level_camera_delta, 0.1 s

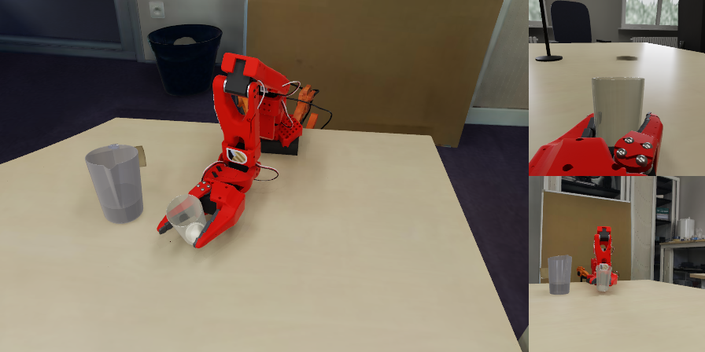R -89 444 424, -36 7 -93, -93 -2 36, 44. Camera 483, 2 63 78, 100 -3 0

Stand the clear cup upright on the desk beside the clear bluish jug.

R494503500499500500479
